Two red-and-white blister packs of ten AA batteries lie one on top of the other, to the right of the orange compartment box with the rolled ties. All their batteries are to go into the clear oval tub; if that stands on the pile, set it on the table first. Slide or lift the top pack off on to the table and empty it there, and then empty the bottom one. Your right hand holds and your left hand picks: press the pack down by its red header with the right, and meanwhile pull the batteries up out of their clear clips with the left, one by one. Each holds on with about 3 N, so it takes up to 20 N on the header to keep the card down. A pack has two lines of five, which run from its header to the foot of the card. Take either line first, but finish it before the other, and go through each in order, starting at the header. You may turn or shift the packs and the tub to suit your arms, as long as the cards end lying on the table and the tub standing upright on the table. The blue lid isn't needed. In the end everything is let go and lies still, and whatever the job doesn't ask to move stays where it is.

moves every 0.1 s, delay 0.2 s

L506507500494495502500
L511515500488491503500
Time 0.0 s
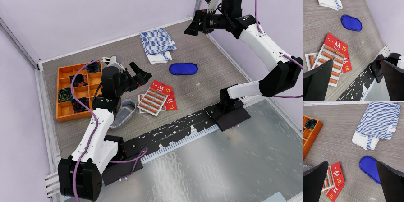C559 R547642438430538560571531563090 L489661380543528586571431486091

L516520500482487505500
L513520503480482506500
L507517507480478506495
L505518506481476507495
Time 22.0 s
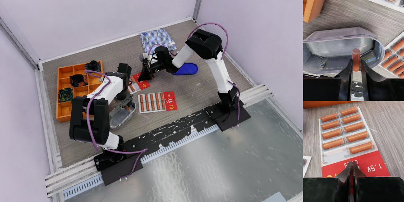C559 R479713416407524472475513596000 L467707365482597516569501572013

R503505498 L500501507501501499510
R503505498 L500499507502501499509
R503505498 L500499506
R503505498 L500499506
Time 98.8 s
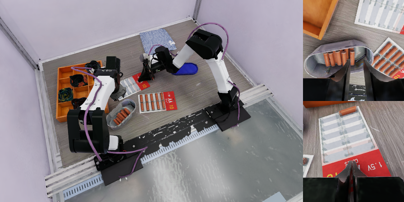C559 R480713415407524471474513596000 L457692374483591537572487568023

R525553487488504480500 L487511549499513501500
R525553487488504480500 L487512549500513501500
R525553487488504480500 L487511548500513501500
R525553488488504480500 L486512548500513501500
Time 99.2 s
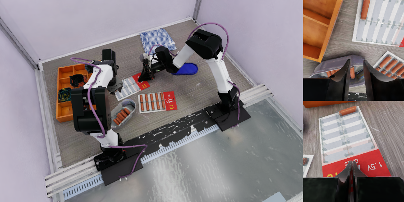C559 R480713415407524471474513596000 L453698386483593532578493562023

R525553488488504480500 L486511546500512501500
R525553487488504480500 L490507536501510500500
R524553487488504480500 L492505530501509500500
R524553487488504480500 L493503526501508499500
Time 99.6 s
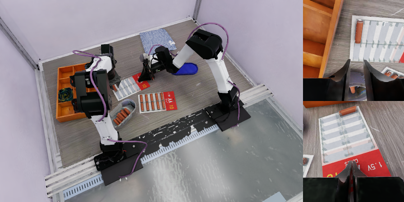C559 R480713415407524471474513596000 L448704398484594529583497556023

R525553488488504480500 L493502527501508499500
R525553488488504480500 L493504524501507499500
R525553488488504480500 L495502516501506499500
R525553487488504480500 L498503510500505498500
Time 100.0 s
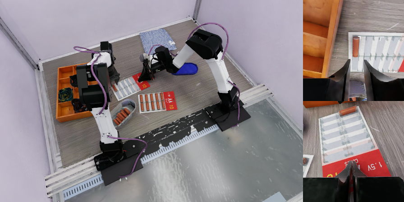C559 R480713415407524471474513596000 L446707404484595528585498552023

R525553487488504480500 L500502507500504498500
R525553487488504480500 L500504507500503498500
R525553487488504480500 L500505505499503498500
R525553487488504480500 L500506504499503497500
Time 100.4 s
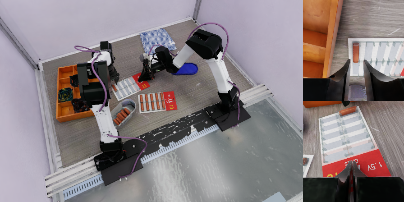C559 R480713415407524471474513596000 L446709405485595527586500551023

R525553487488504480500 L500505504499503497500
R525553488488504480500 L500502505500503498500
R525553488488504480500 L500499506501503498500
R525553488488504480500 L501497506502503498500
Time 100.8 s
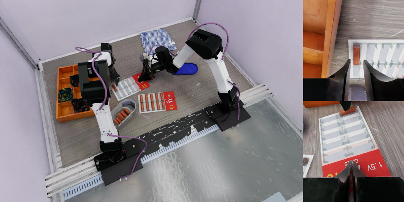C559 R480713415407524471474513596000 L446712404485596524586501551023

R524553487488504480500 L501496507502502498500
R524553487488504480500 L501496506502502498500
R524553487488504480500 L501496507502502498500
R525553488488504480500 L500497506502502498500
R525553488488504480500 L500498504
R525553488488504480500
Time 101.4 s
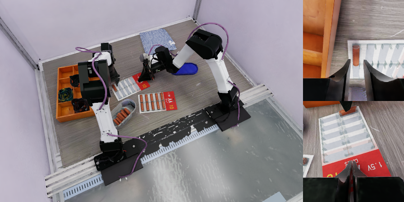C559 R480713415407524471474513596000 L446711405486596525587499550023

R524553487488504480500
R524553487488504480500
R525553487488504480500
R525553488488504480500
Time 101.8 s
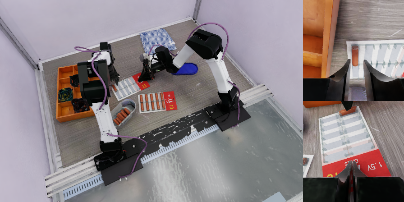C559 R480713415407524471474513596000 L446711406488596526587498549023

R525553488488504480500 L500507497498499500500
R525553488488504480500 L501514493496498500500
R525553487488504480500 L501519492494498499500
R525553487488504480500 L502521491493498499500
R525553487488504480500 L501518492494498500500
R525553487488504480500 L501514494496498500500
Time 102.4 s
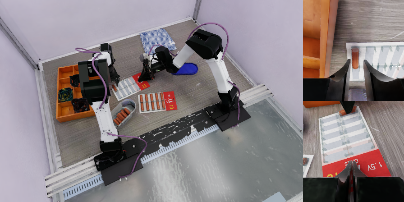C559 R480713415407524471474513596000 L446715405488597522587499549023

R525553488488504480500 L501508496498498500484
R525553487488504480500 L501508496498498500484
R525553488488504480500 L500508495498498500489
R524553487488504480500 L500508494497498500494
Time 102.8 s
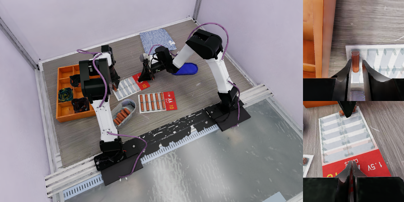C559 R480713415407524471474513596000 L446716405489597521587499549013

R525553487488504480500 L500508494497498501494
R524553487488504480500 L500508494497498501494
R525553488488504480500 L498498500499498501490
R525553488488504480500 L497489505501498501490
R525553488488504480500 L496477507504498501490
R524553487488504480500 L496466508507498502490
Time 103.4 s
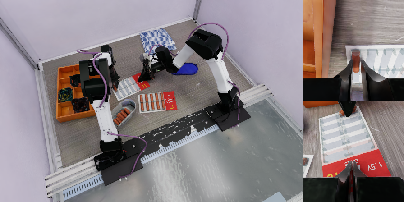C559 R480713415407524471474513596000 L446716405489597521587500549013

R524553487488504480500 L501458496510496501490
R525553487488504480500 L506450485512495501490
R525553488488504480500 L510443475514493500490
R525553488488504480500 L513444469514492500490
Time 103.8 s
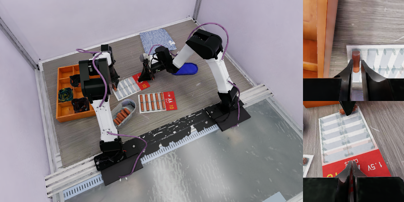C559 R480713415407524471474513596000 L446713404488597522586499550013

R525553488488504480500 L514454466513491499490
R525553488488504480500 L516464462510492499490
R525553487488504480500 L513475470507493499490
R524553487488504480500 L512477470507493500490
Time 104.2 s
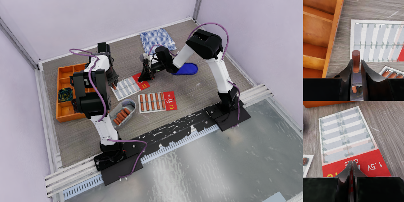C559 R480713415407524471474513596000 L449699394487593533583491556013

R524553487488504480500 L513480465506492500490
R520542490491504484500 L515487454503491499490
R515530494493503487500 L516487451503491498490
R511519496496503491500 L515491450502490498490
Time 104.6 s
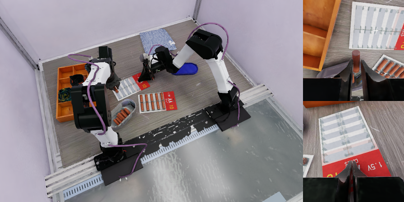C559 R480713415407524471474513596000 L453694385487591538580487559013

R507508499498502495500 L514497452500491498490
R502497502500501499500 L513500454498491498490
R496486505503501503500 L511502457498492499490
R491475507505500507500 L510503457498491499490
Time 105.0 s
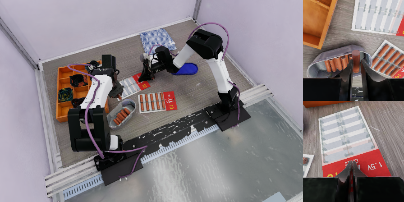C559 R480713415407525472474514596000 L458692373487590541575482564013

R492461509509498510500 L508516461493493500490
R494447512512497513500 L505528466487494501490
R493447512512497513500 L501528476487495502490
R501438509515494516500 L499535483484496503490
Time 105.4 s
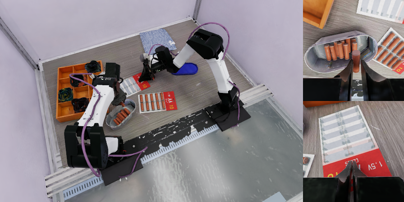C559 R481713414408527471475515596000 L462694364487592538572482568013

R509432507518492517500 L497537489483497504490
R520435497519490517500 L497530493486498504490
R524439490520489518500 L497523495490499504490
R525449483520488518500 L497508497497499503514
